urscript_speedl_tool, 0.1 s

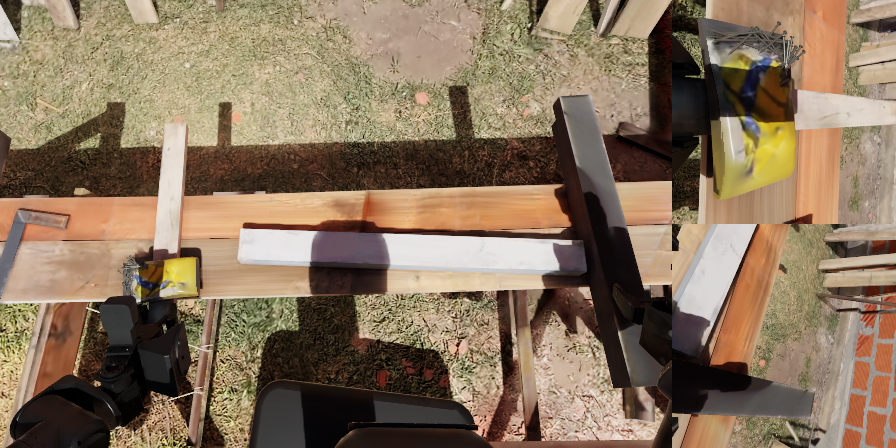R 489 821 208, -32 59 74, 92 1 39, 105. L -335 988 167, -3 71 71, 100 0 4, 47. Camera 1014, 0 94 33, 100 0 0

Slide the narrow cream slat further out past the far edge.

speedl(in_tool([0.000, 0.000, 0.000, 0.00, 0.00, 0.00]), a=5) # right
rq_move(0) # right
speedl(in_tool([0.043, 0.000, -0.037, -0.01, -0.25, -0.05]), a=5) # left
rq_move(248) # left
